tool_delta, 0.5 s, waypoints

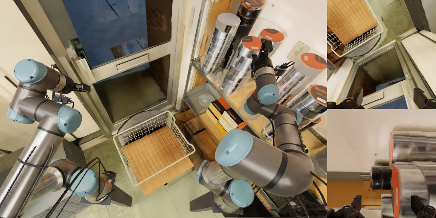R 484 539 711, 16 0 99, 0 100 0, 87. L -387 652 512, 1 88 47, -100 0 3, 88. Camera 966, 2 84 54, 100 -2 0

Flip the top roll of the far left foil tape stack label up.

R499453467500500502501
